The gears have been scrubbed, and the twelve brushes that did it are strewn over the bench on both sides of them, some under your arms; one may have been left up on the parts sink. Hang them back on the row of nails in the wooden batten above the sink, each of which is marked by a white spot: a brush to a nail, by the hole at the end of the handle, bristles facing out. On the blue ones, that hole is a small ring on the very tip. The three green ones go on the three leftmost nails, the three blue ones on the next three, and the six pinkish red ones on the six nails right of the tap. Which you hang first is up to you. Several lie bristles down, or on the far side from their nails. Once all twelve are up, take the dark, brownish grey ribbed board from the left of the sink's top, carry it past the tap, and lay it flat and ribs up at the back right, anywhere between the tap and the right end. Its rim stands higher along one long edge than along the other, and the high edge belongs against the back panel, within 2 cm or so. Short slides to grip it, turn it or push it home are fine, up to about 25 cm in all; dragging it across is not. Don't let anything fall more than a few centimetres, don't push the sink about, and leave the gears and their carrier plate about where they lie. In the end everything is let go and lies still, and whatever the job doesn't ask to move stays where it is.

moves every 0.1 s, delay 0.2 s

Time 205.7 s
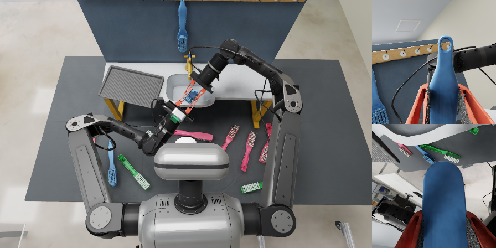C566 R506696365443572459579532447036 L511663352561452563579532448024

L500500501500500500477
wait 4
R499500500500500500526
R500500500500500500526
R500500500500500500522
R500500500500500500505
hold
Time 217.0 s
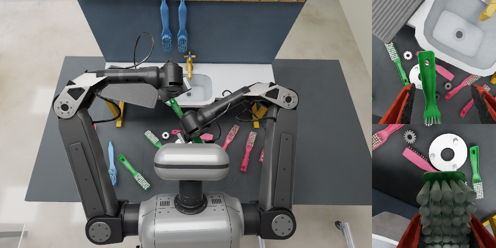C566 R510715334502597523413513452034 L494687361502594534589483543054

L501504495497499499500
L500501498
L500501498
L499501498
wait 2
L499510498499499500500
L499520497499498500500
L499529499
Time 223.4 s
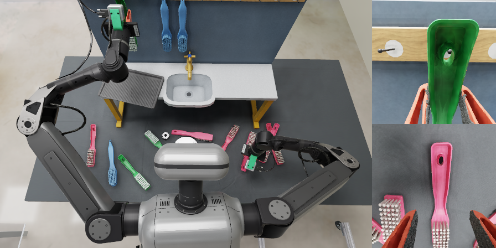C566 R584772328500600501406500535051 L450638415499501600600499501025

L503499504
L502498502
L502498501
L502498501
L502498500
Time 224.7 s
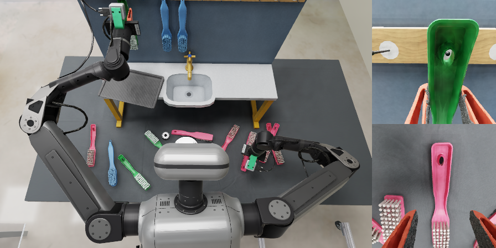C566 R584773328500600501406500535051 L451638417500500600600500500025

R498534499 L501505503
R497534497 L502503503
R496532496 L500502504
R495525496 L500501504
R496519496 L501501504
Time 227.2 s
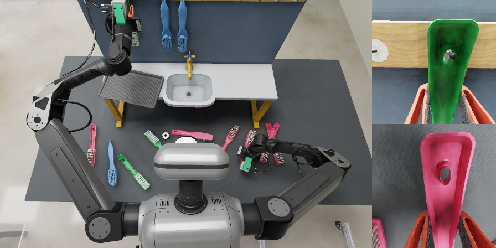C566 R580783330494600502408494540026 L451640424499500600600499501025

R480441529510524514490 L499501501500500500521
R480441529510524514490 L500500496500500500518
R480441529509525514490 L500500491
R480442529509524514490 L500500479
R479442529509524514490 L497500469
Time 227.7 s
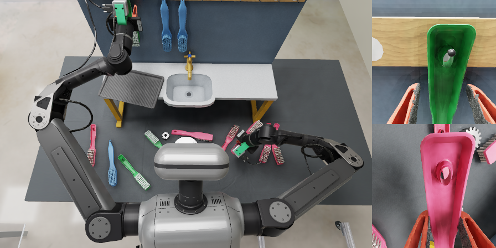C566 R568759342475595520437468571026 L452641424500500600600500500045

R478442529509523514490 L489512467496499498507
R476441529510522515490 L483527470491499498507
R475441529510521515490 L477542469486499498505
R475441528510520515490 L474547466484499498500
R475441527510520516490 L472550462482499498500
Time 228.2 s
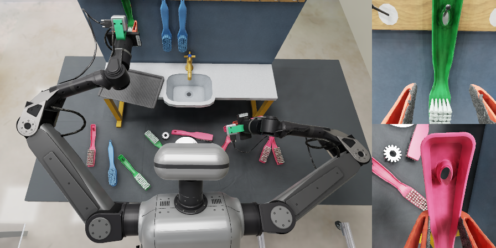C566 R558734354465583543487450586026 L450649411500508600600498500051

R475440526510520516490 L472553461481499498500
R475440526509519516490 L472553460481499498500
R475439526510518516490 L472553460480499498500
R475439528510518518490 L473553460480498498500
R475440527510518518490 L473552460481498498500
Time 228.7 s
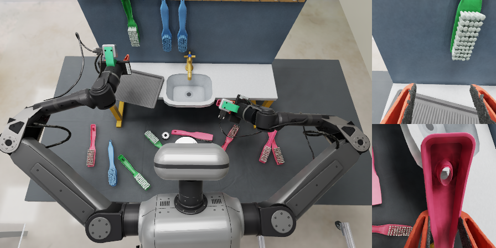C566 R547708367463566565537446576026 L440673393502538592600495500052

R476441528510517518490 L475554461480498498500
R475441528511516518490 L474555461480497498500
R475442530511517519490 L476557463480498498500
R474442530511517519490 L477558463479498498500
R473443530512515519490 L477559465479497498500
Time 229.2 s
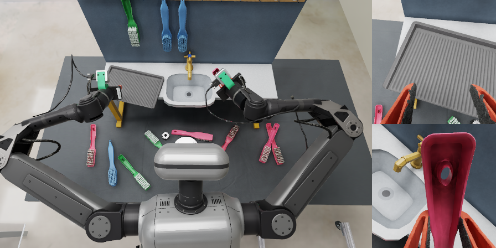C566 R537682382470544584577459549026 L429699375501566575600493504052

R473443530513515519490 L478559466479497498500
R474445530513515519490 L478561466479497498500
R473445530513515518490 L478560468479496498500
R476448527513512515490 L478561469478495498500
R478452523512510513490 L479561470478496499500
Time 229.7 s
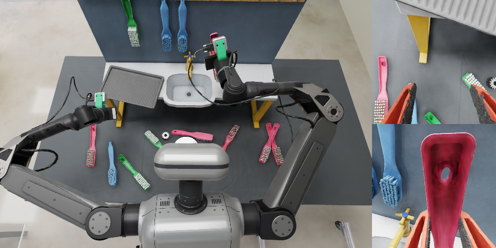C566 R528657399486519597597486517026 L419727359502588548599493509052

R485460517509507509490 L480561470478496499500
R490466513507505505490 L481561471479495499500
R495477506505502503490 L483556473482496500500
R497488500503501501490 L487551475485497500500
R500494498 L492540480489497500500
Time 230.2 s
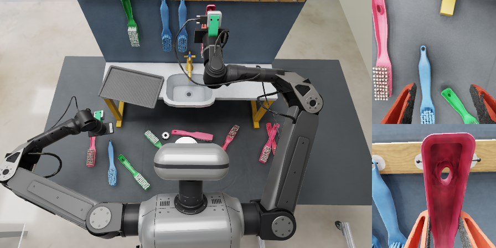C566 R521640410498504600600502502026 L409757347501599516598496518052

R501494498 L494533484492497500500
R502494499 L498517491496499500500
R502494498 L499507496
R502495499
R501496499
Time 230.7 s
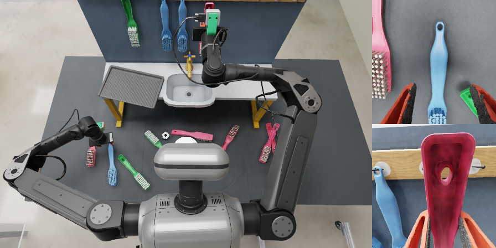C566 R520639410498503600600502502026 L405772340500600502597499522052

R501498499
hold
hold
hold
R495501502
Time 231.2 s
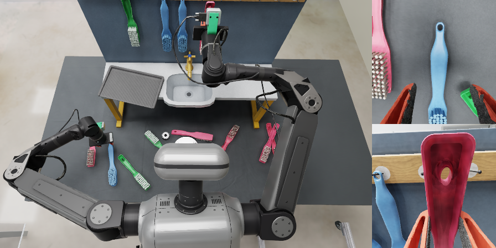C566 R521637410498502600600502502026 L405772340500600502598499522052

R489501503501502500490
R483502503
R479505503500501499490
R485507507
R492508511
R497508512
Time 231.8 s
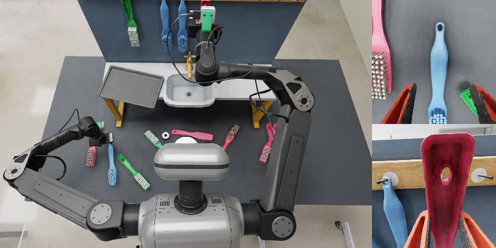C566 R517636411501500600600502499026 L405772340500600502598499522052

R498506510
R497505507
R497505505
R497505505
R498504505
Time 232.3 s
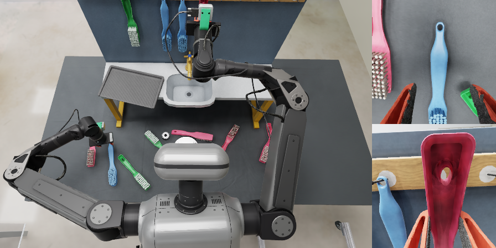C566 R516638415502500600600502498026 L405772340500600502598499522052

R498504503
R498503501
R498503501
R498503501
R498503501
R498502501
hold
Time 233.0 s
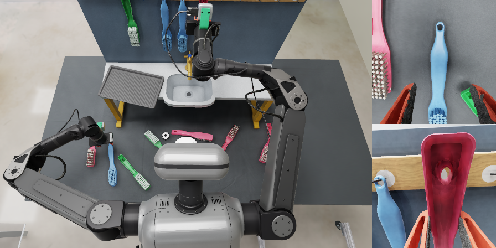C566 R516638416502500600600502498026 L405772340500600502598499522052

hold
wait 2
R500503501 L500509499
R500507502 L499519499
R500508503 L499529498
R500508503 L499532499499499500500
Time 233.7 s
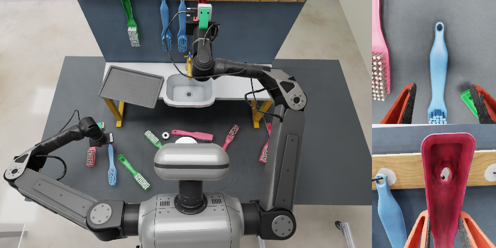C566 R515639417501500600600502499026 L405774339501600502598499522052

R500504503 L499531499
R500502504 L500529500
R501500504 L501522500
R500500504 L501517500
R500500503 L500510501
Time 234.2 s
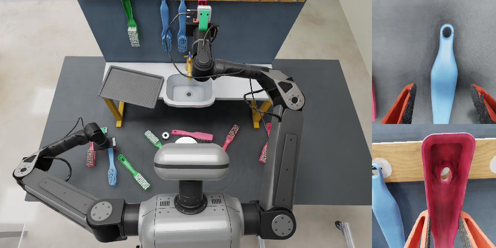C566 R515642418501501600600502499026 L405789339501600501597499523052

R500500503 L499507500
R500500504 L499503501501500500460
R500499504 L499502501501500500460
R499500502 L500501500500500500461
L501501499500500500475
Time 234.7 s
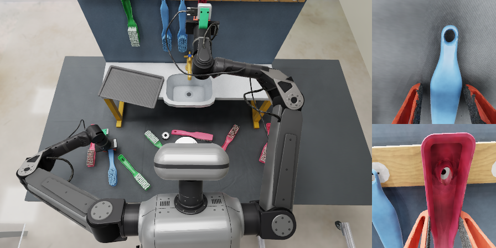C566 R516641420501500600600502499026 L405792339501600501597499523033

L500501499500500500475
L500501499500500500475
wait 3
R501501503 L500494499
R501502506 L500486500
R500503509 L503472504502500500490
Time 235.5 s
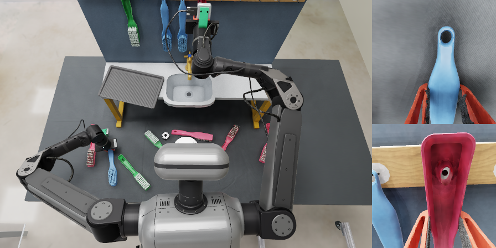C566 R515641420501500600600502499026 L405792339501600501597499522026

R499504510 L504460509504500500490
R499505507 L509448515508501499490
R499505505 L512442515510501499490
R499503503500500500521 L514437514512501501490
R500501501500500500521 L515435513514502502490
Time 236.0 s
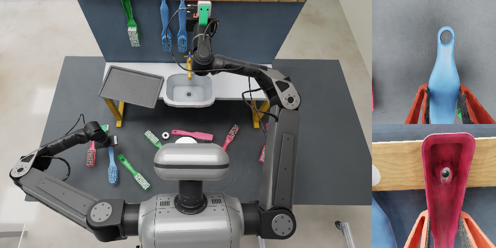C566 R516642424501500600600502499026 L409778341502600507598497520026

R499500496500500500518 L517434515516502502490
R499500491 L516434516517501502490
R500501479 L517434518517502502490
R501501470 L517435518518502503490
R515511471496501501500 L518435520518502503490
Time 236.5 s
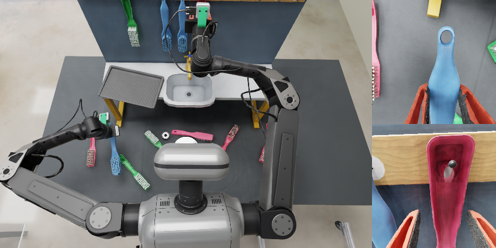C566 R514643422501500600600501499046 L418749347501596529598494517026

R528523476493501503500 L521436521518503503490
R542533478489501504500 L522436524517503503490
R549539477487501504500 L523436524516503503490
R554541476486502505500 L523436524516503503490
R555543476486502505500 L523437524516503504490
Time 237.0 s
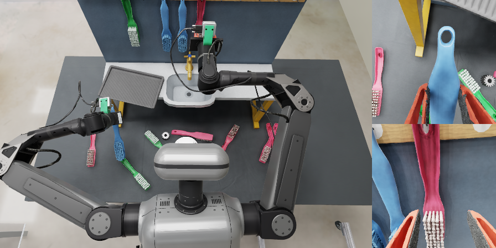C566 R521653408499510599600505501046 L427721356498584554599493513026

R556545476485503505500 L524438526516502504490
R556546476485503505500 L524438528516502503490
R556546477485504505500 L525439529516502503490
R557547478485504506500 L525439529516502503490
R556547479485504506500 L527441530517501503490
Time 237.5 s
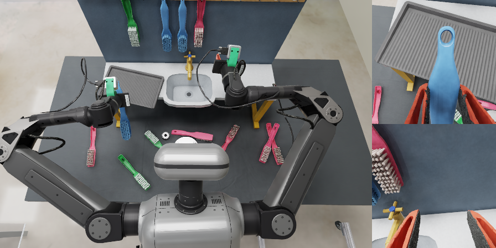C566 R541673396498533594599512498046 L439694368498568573600496507026

R557548479484505506500 L527441531518501503490
R556549478485505506500 L527444533518501503490
R555549477485505506500 L527444534519501503490
R554550474485505506500 L528446534520501503490
R554549473485505507500 L529447534521501503490
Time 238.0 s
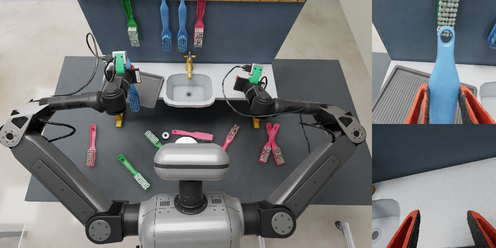C566 R563695386496554584598520491046 L451668385497544589600498505026

R553550471485505506500 L528451532521501502490
R554550470485506506500 L527456530520501502490
R552550469484507506500 L523464526516501501490
R551550468484507505500 L521467522513502501490
R551550470483508504500 L512481520508501501490
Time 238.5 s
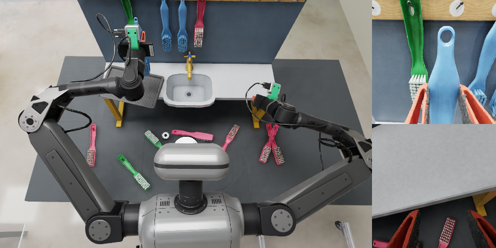C566 R584717374493572569595526482046 L463645401497511599600500503026

R552551470482508503500 L504494521503500500490
R550553475480508501500 L499502519
R549554478479508500500 L498499514
R543556485477506499500 L499497509
R539558489475506498500 L500495507
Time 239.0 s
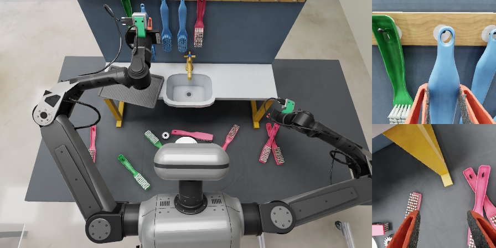C566 R606739362495588547592522467046 L467642411499503600600500501026

R526555495476504497500 L500495505
R512552500479501497500 L500495504
R502544501485500498500 L499495503
R498537500489500499500 L499494502
R496522498493500500500 L499494501
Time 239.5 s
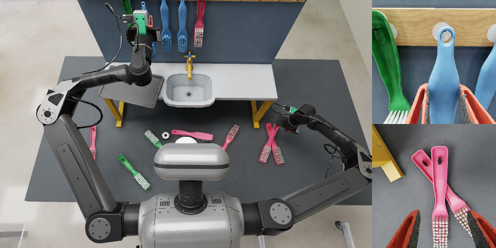C566 R623763361503599514590504456046 L467643415499503600600500501026

R497510497497500500500 L499493500
R497503497 L499493499
R499501497 L499493499
R499500497 L499493499
R499500497 L499495499
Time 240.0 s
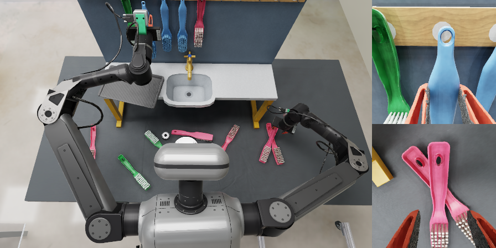C566 R622771361503600508590500456046 L467643416499503600600500501026

L499496499
L500497499
L500497499
L500497499
L500498499
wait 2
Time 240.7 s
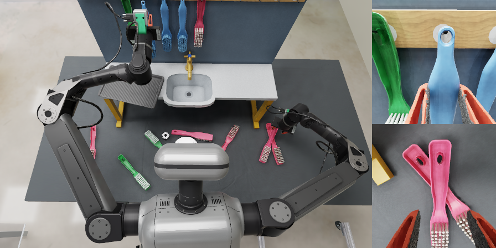C566 R622771361503600507590500456046 L467642415499502600600500501026

hold
R500509500 L501501500
R500518500500499500500 L501503501
R500526501 L500503502
R499530502501499499500 L500505504
R498530503 L500505505
R498529502 L500504505
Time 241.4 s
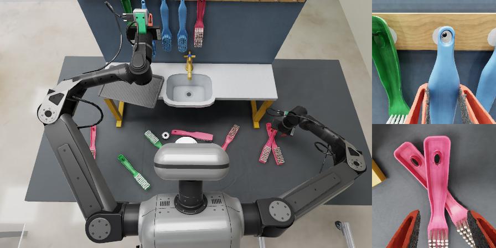C566 R623777360503600507590500456046 L467641415498502600600500502026

R498522502 L500504505
R498517502 L500504505
R498511503 L500505505
R498508503 L500505506
R498504503501499500460 L500505506
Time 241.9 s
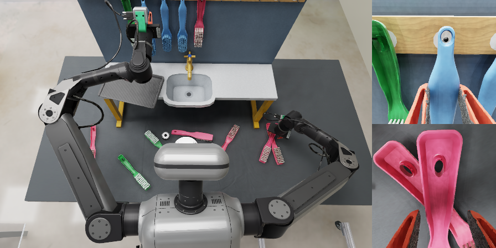C566 R623787360504600507590500456046 L467641417498501600600500502026

R499502503501499500460 L500505505
R499501503501499500468 L500505504
R500501503501499500475 L500504503
R500501503501499499475 L500504502
R500501503501500499475 L500504502
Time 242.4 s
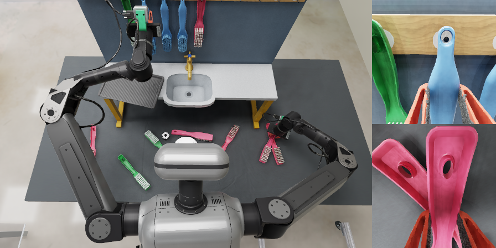C566 R622788360503600507590500456025 L467641418498501600600500502026

R499501503 L500504502
R499501501 L500503501
hold
hold
hold
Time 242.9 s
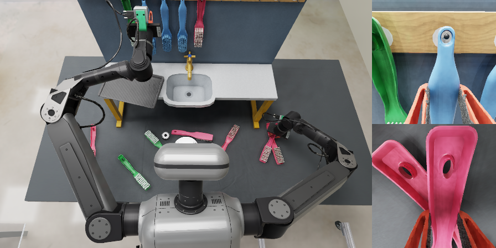C566 R623788361504600508590500457025 L467642419498502600600500502026

R499493501 L500501503
R499485500 L499502506
R497469500502500501490 L499503508
R498456500505501502490 L500503509
R498443496511502502490 L501503508
R496437492515503501490 L501502506
R491434491517502500490 L501501503500500501521
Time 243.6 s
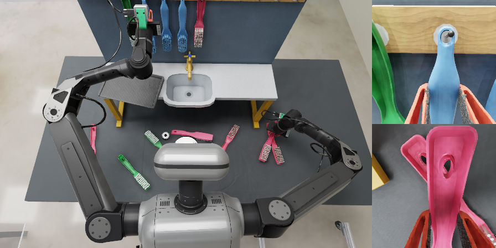C566 R619779361502599512591503458025 L467643422498502600600500502026

R487434492519501500490 L500500501500500501521
R479434496520499499490 L500500495500500500518
R476435498520498498490 L500500491
R471436504521496497490 L500500479
R469437508521496496490 L497500470
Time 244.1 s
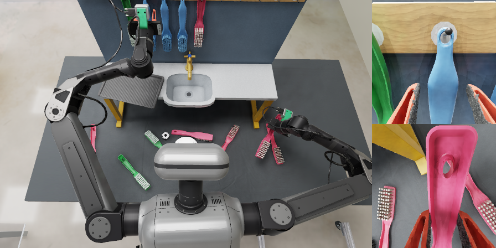C566 R608751357501592540591516461025 L468644422499502600600501501045

R468438513520495496490 L492512468496499498500
R465438518519494495490 L488526470492498496500
R463438522519494495490 L483540469488497494500
R461438523519493495490 L481545465485496493500
R460439524517493494490 L480550463483496492500
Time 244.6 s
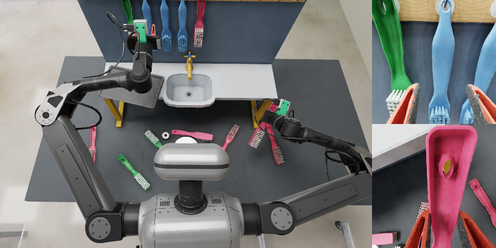C566 R594724363504575566594520472025 L466651409498509600600497503045

R461440525516494494490 L480550462483496492500
R459440526516494495490 L479550461483497493500
R459441526515494495490 L479550460483497493500
R459443525515494494490 L478550459483495492500
R458443526515495494490 L479551459483495492500
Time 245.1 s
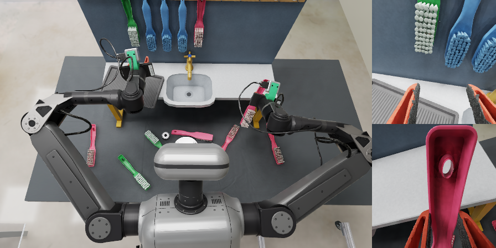C566 R576698374502555584597518486025 L459674391496537593599486510045

R458444525514496494490 L481551460483495493500
R457445525513496494490 L480551460482495493500
R457445525514497494490 L481551459482494493500
R457445526514497494490 L481551459482493493500
R457446525514498493490 L483552460482493494500
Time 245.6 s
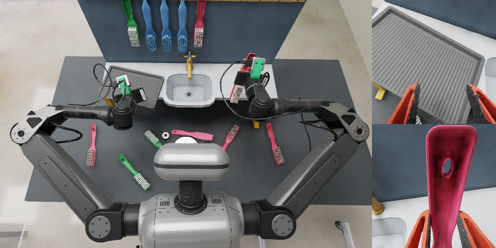C566 R558674388500535594599512495025 L451698372496562578595477523045

R457446524515499493490 L482552460482493494500
R458449521514500494490 L482553460481493495500
R461452519513500494490 L482553460480492495500
R466458515512499495490 L484553460480491495500
R470462513511499497490 L484553460480491496500
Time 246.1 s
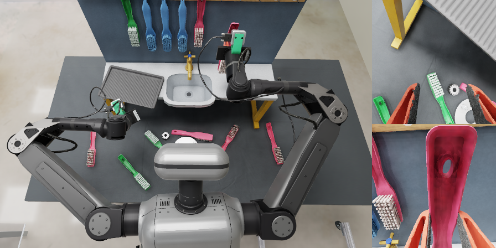C566 R540650401502512599600502498025 L443723353496583555589477540045

R482480515506499498490 L485553459480491496500
R493494518 L485553459480490495500
R501502518 L485553459481490496500
R504505516 L484553459481489496500
R503503511 L487548463484491497500
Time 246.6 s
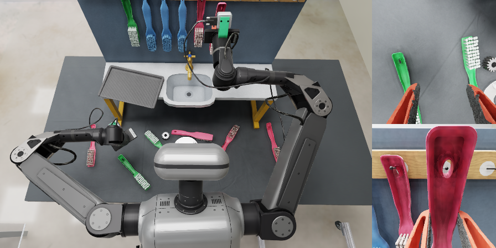C566 R530639410500499600600498500025 L437749335498597525580487558045

R502501508 L487544467486492498500
R503500505 L491535475490494499500
R503499504 L492528480492495499500
R503498503 L496515489496497500500
R503498503 L496506495
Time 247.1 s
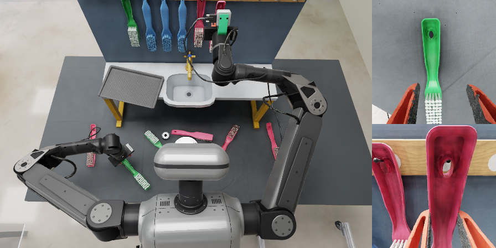C566 R530642415500501600600498500025 L432770320500600503572498569045

R502497502 L498501498
R503497501 L498500498
R503497499 L499500498
R503497499 L498500498
R503496499 L499500498
